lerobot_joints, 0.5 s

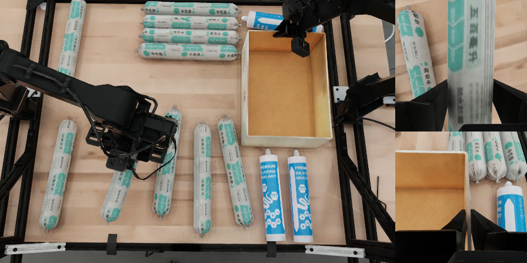R joints -60 78 44 -33 -32 -53, 201 -244 102, 2 63 -78, 100 -3 1, 3. L joints -16 110 88 -70 15 88, -144 136 109, -24 10 -97, 25 97 4, 42. Camera -295 -23 915, 25 -1 -97, 1 -100 1
{"right_j1.pos": -60.1, "right_j2.pos": 78.1, "right_j3.pos": 43.6, "right_j4.pos": -33.0, "right_j5.pos": -32.4, "right_j6.pos": -53.1, "right_grip.pos": 4, "left_j1.pos": -15.5, "left_j2.pos": 109.9, "left_j3.pos": 87.9, "left_j4.pos": -69.9, "left_j5.pos": 15.0, "left_j6.pos": 88.4, "left_grip.pos": 52}

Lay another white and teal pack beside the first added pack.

{"right_j1.pos": -60.1, "right_j2.pos": 78.1, "right_j3.pos": 43.6, "right_j4.pos": -33.0, "right_j5.pos": -32.4, "right_j6.pos": -53.1, "right_grip.pos": 0, "left_j1.pos": -8.4, "left_j2.pos": 108.0, "left_j3.pos": 84.4, "left_j4.pos": -66.5, "left_j5.pos": 14.0, "left_j6.pos": 79.4, "left_grip.pos": 0}
